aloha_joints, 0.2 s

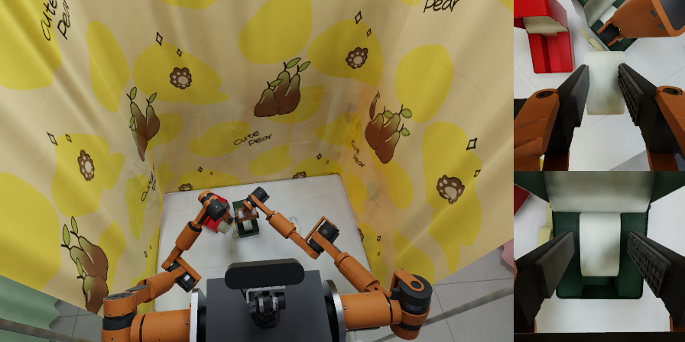R joints 154 -113 -135 -28 23 76 31, 548 47 59, 27 5 -96, 17 -99 0, 52. L joints -117 -101 135 -107 -11 121 -19, 476 135 224, 18 -12 -98, -55 -83 0, 29. Camera -137 13 1481, 57 -2 -82, -8 -100 -3
[-2.041, -1.757, 2.352, -1.871, -0.189, 2.112, -0.338, 0.39, 2.691, -1.965, -2.349, -0.488, 0.393, 1.326, 0.544, 0.72]

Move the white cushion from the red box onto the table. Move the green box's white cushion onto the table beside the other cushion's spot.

[-2.038, -1.753, 2.353, -1.865, -0.186, 2.113, -0.339, 0.22, 2.692, -1.967, -2.350, -0.480, 0.393, 1.320, 0.543, 0.73]
